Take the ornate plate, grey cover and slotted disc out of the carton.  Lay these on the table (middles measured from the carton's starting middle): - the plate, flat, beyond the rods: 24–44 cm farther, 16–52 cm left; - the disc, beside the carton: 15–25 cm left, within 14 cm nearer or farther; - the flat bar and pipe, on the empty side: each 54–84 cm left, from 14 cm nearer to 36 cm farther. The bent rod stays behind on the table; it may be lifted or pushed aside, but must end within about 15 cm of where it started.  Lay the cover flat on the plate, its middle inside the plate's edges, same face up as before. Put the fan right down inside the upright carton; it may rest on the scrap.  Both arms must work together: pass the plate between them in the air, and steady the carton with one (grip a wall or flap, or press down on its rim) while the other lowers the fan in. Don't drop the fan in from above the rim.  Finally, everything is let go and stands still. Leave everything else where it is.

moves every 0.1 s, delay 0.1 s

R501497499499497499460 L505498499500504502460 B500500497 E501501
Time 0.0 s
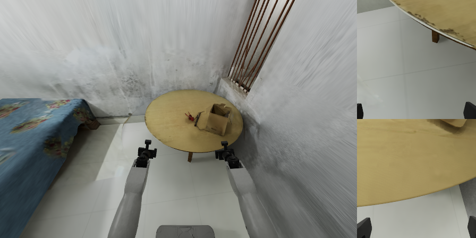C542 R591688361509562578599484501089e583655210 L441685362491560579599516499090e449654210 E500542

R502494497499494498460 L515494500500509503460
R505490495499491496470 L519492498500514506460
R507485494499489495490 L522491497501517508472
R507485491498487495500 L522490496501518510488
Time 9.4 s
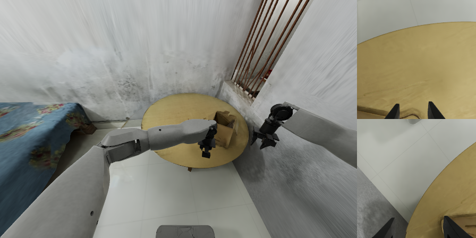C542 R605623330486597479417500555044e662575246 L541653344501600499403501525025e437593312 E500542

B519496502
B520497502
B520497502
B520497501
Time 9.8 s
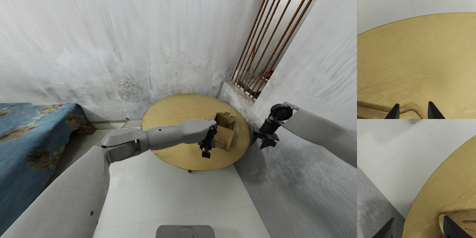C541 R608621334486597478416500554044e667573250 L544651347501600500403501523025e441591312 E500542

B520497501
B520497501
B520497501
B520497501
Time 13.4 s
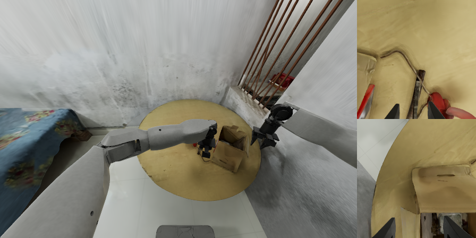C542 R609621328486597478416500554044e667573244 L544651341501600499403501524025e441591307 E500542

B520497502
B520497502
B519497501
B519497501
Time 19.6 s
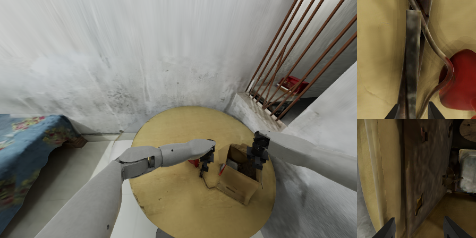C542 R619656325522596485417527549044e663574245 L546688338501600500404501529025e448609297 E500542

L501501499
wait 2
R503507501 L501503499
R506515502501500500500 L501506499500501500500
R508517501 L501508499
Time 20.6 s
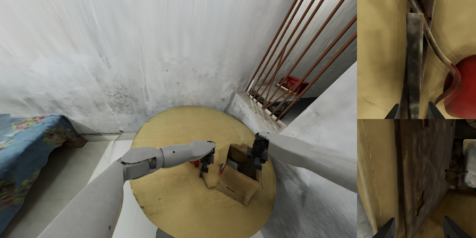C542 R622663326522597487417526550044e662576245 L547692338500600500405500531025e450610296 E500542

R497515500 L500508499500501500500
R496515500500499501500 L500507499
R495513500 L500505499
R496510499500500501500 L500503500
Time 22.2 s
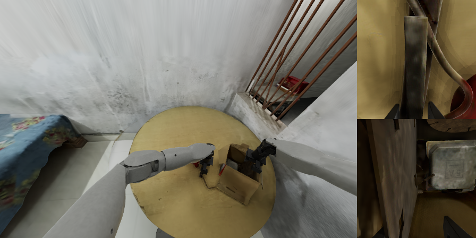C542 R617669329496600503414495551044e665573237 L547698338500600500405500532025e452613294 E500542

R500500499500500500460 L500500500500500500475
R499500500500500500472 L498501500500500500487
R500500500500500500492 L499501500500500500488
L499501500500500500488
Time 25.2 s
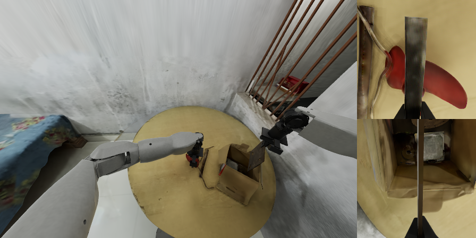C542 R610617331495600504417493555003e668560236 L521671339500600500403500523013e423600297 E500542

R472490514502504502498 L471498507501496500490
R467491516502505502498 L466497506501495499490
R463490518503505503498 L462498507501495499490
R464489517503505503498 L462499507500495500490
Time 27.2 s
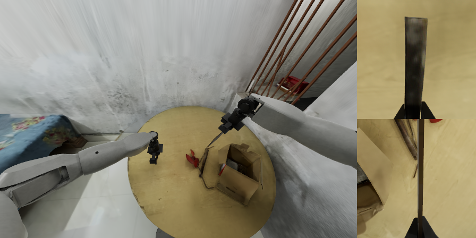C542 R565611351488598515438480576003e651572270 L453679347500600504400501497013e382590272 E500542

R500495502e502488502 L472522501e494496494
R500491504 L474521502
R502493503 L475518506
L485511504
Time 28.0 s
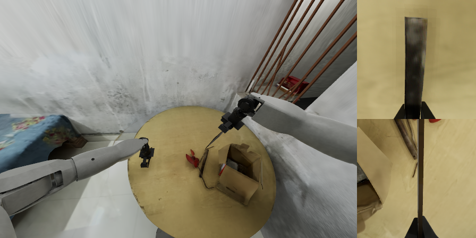C542 R565611352487598516438480575003e651569270 L436693348500600505400500496013e379590268 E500542

R501496501 L498511501
R501497501 L500509502
R500503499 L503507503
R500504498 L504504503
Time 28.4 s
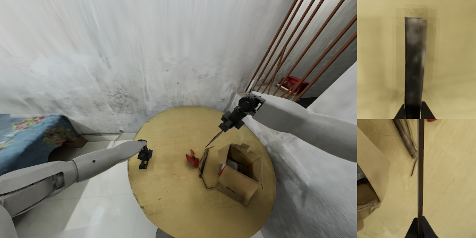C542 R565610352487598516438479576003e652568270 L434698347500600504400500496013e379592267 E500542

L504503503
L504504503
Re501492501 L504506503
Re501492501 L504507502
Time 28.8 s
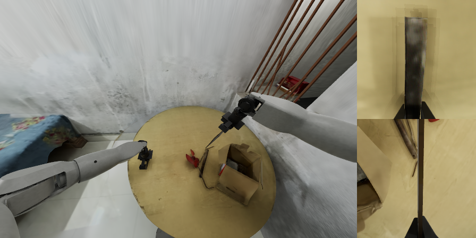C542 R565611352487598516438480576003e652567270 L434700347500600504400500496013e380593267 E500542

R500497501 L505504502
R500498501 L504500503
L504499503
R500503499 L504499503
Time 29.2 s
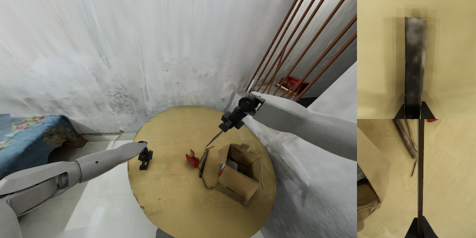C542 R565610352487598516438479576003e652566270 L434701347500600504400500497013e380593267 E500542

L504499503
L505499503
L504499503
L504499502
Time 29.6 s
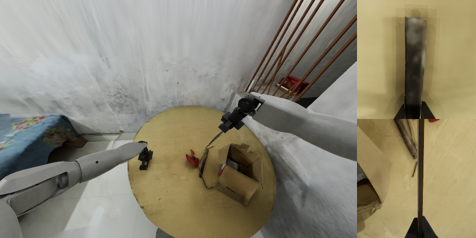C542 R565610352487598516438480576003e652566270 L434701347500600504400500497013e380593267 E500542

L503500502
L503500502
L502500501
hold
hold
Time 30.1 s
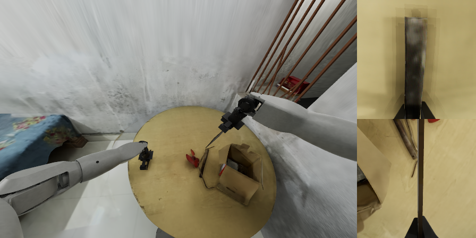C542 R565610352487598516438480575003e652565270 L435701348500600504400500497013e381593268 E500542

hold
hold
L501500500500499500538
L500500500500499500538
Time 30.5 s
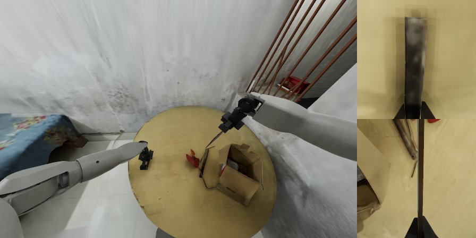C542 R565610352487598516438480576003e652565270 L435701348501600504400501496020e381594268 E500542

L499500500500500501531
L495500498499500501510
L495500498
L496500499
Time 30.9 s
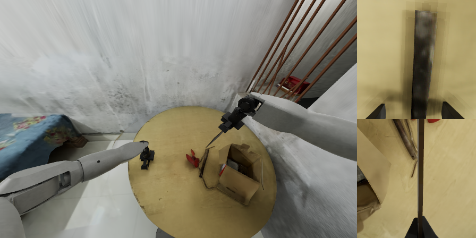C542 R565610352487598516438480576003e652565270 L436701348501600505400501496050e381594268 E500542

L497500499
hold
hold
L501487500
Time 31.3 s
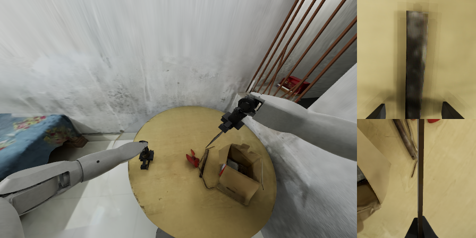C542 R565610352487598516438480576003e652565270 L436701348501600505400501496050e381593268 E500542

L500474500
L507459499499497497500
L514448503500494493500
L524455503499491489500
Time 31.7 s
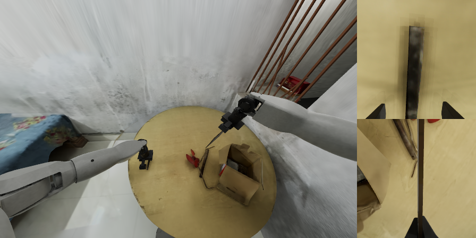C542 R565610352487598516438480576003e652565270 L438689346504600501400504492050e377590266 E500542

L528469499497488487500
L530478496496487486500
L531483493495488487500
L531483492495488486500
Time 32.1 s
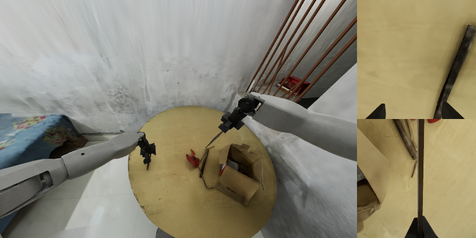C542 R565610352487598516438480576003e652565270 L450678345524597499406522473050e375587265 E500542

L530482494496487486500
L530481495496487486500
L530481494496487487500
L531482494496488486500
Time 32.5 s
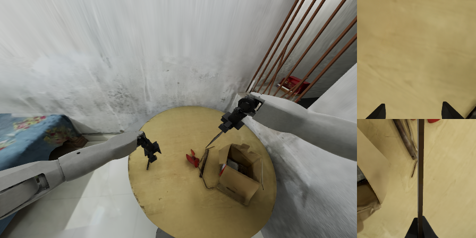C542 R565610352487598516438480576003e652565270 L462670344542591499419537454050e374587264 E500542

L532482493496488486500
L530482493495487486500
L530482493495487486500
L530482493495488486500
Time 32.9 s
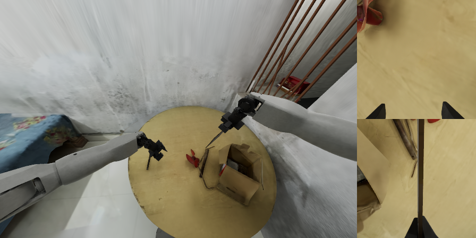C542 R565610352487598516438480576003e652565270 L475662342560580504438549438050e373588261 E500542

L531482493495488486500
L531482493495487486500
L531482493496487487500
L531482492495488487500e502514490
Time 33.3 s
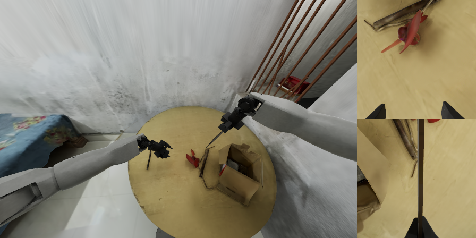C542 R565610352487598516438480576003e652565270 L487654340573567512462555426050e373591259 E500542

L531482492495488486500e503516490
L532485491495487485500
L534486488494489486500
L535484489494489486500
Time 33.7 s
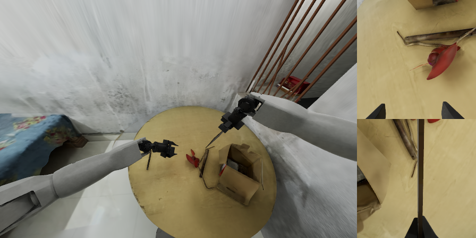C542 R565610352487598516438480576003e652565270 L497647339581554522485556418050e374595256 E500542

L535481492495488486500
L534479493496488485500
L534481490495488485500
L534483490495488486500
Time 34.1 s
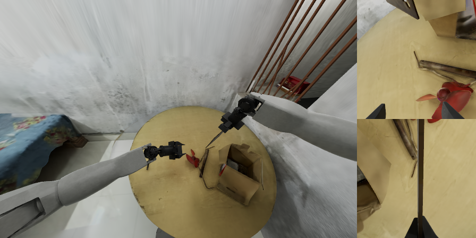C542 R565610352487598516438480576003e652565270 L510638337586537537515550415050e378602254 E500542

L535482490495489486500
L535481491495489485500
L535481491495488485500e525534491
L534482490495489486500e528536490
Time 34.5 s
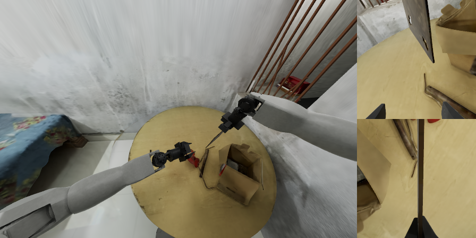C542 R565610352487598516438480576003e652565270 L522630336583522551540540417050e384612251 E500542

L535484488494490486500
L530486490495491488500
L526487492496492490500
L520488495497494491500
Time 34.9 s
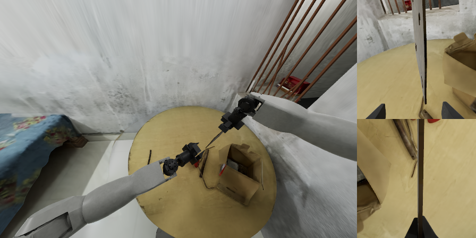C542 R565610352487598516438480576003e652565270 L533625333578512561557527422050e394623249 E500542

L516488496498495492500
L510493497499497496500
L506497497
L502498499
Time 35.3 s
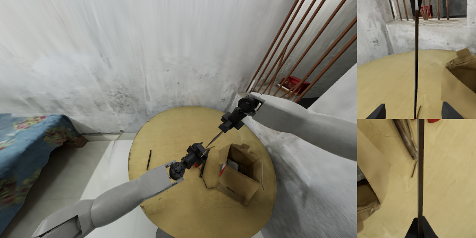C542 R565610352487598516438480576003e652565270 L537623332576508565562522425050e399627247 E500542

hold
hold
L508499507
L516500513
L521500517
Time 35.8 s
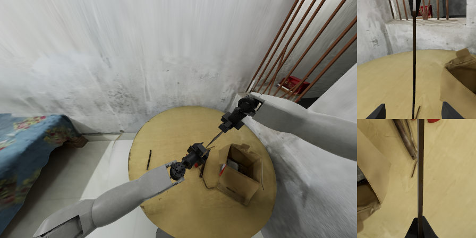C542 R565610352487598516438480576003e652565270 L539623334575509565562521425050e402628249 E500542

L521498516
L516498512
L513499509
L511500508
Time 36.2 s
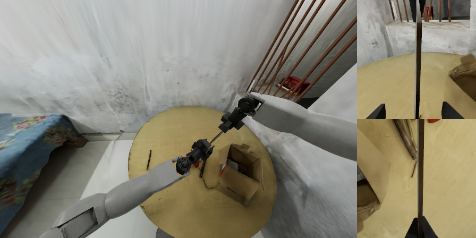C542 R565610352487598516438480576003e652565270 L545623339575508565563521425050e408630253 E500542

L510500508
L508500506
L507499505
L507500505
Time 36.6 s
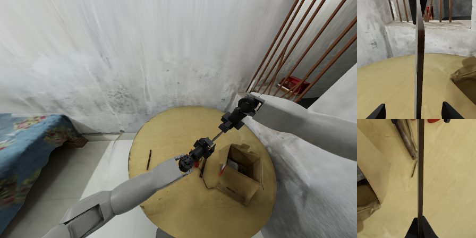C542 R565610352487598516438480576003e652565270 L548623342575508565563521425050e411631255 E500542

L508500505499500500500
L507499505
L505498503
L502499502
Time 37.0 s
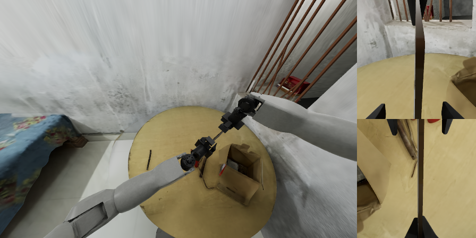C542 R565610352487598516438480576003e652565270 L550623343575509565563521425050e413632256 E500542

hold
hold
hold
L501499501500500500460
L501499501500500499460
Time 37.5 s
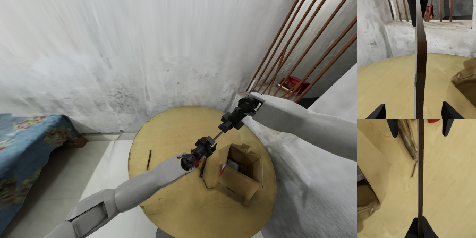C542 R565610352487598516438480576003e652565270 L550623343575509565563521425042e414632257 E500542

L501499500500500499466
L500500500500500500486
hold
hold
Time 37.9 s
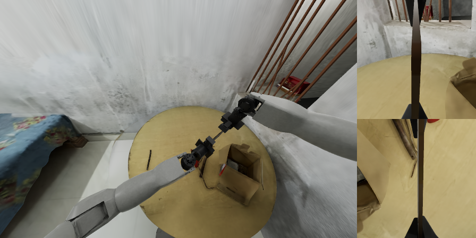C542 R565610352487598516438479576003e652565270 L550623343576509565562521425003e414632257 E500542

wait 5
R500500500500500500540
R500500500500500500540
R500500500500500500532 L500498500
R500503498499500499512 L501492500
R500503498 L501490501
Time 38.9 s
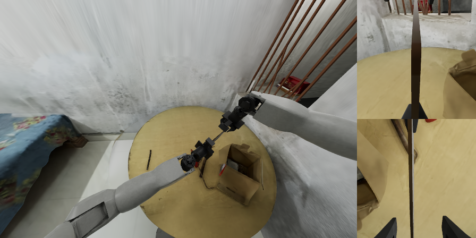C542 R565609352487598517438479575043e652565270 L550627343575512565562520424003e414632256 E500542

R500502499 L501493500
L501496500
L501497500
L501498500
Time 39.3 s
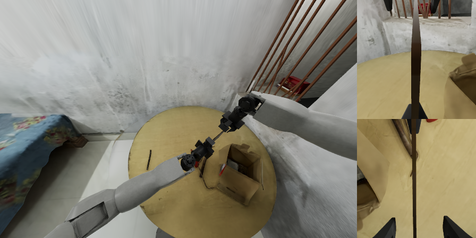C542 R565609352487598517438479576043e652565270 L550625343576510565562520424003e414632256 E500542

hold
R501490498
R503479496
R510477491499506501500
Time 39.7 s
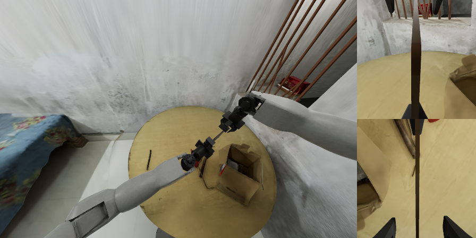C542 R565607351488598515437481576043e653564269 L550625343576510565562520424003e414632256 E500542

R518477488498512502500
R524495485495515502500
R525509485494516502500
R523516484494517502500 L496504505502501504498
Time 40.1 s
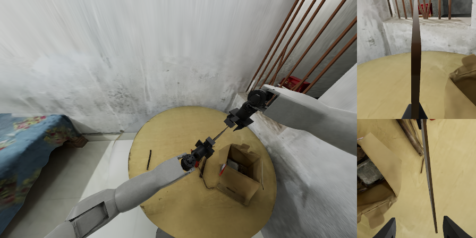C542 R572602346487598513454482587043e657562264 L550625343576510565562520424003e413631257 E500542

R522519482493517502500 L492509511503502508498
R522518483494517502500 L484516519505503513498
R523517484494517502500e512495477 L477521526507503517498
R523518484494517503500e512495477 L474523529507503518498
